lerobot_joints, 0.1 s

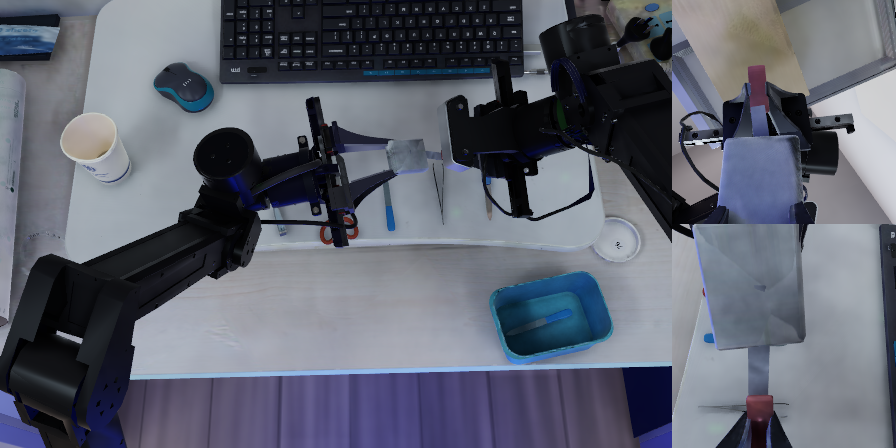R joints 14 107 95 -50 -39 -78, 413 -86 128, 16 70 -70, 95 7 30, 11. L joints -21 111 62 55 59 -162, 395 -12 158, 15 -99 5, 93 16 32, 29. Camera 2 1 864, 41 7 -91, -1 -100 -8
{"right_j1.pos": 14.1, "right_j2.pos": 107.2, "right_j3.pos": 95.4, "right_j4.pos": -49.7, "right_j5.pos": -39.3, "right_j6.pos": -78.2, "right_grip.pos": 12, "left_j1.pos": -20.8, "left_j2.pos": 110.9, "left_j3.pos": 61.8, "left_j4.pos": 55.0, "left_j5.pos": 59.4, "left_j6.pos": -162.1, "left_grip.pos": 33}

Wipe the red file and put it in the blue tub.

{"right_j1.pos": 14.1, "right_j2.pos": 107.2, "right_j3.pos": 95.4, "right_j4.pos": -49.7, "right_j5.pos": -39.3, "right_j6.pos": -78.2, "right_grip.pos": 0, "left_j1.pos": -18.5, "left_j2.pos": 106.5, "left_j3.pos": 59.6, "left_j4.pos": 53.7, "left_j5.pos": 62.2, "left_j6.pos": -163.2, "left_grip.pos": 0}
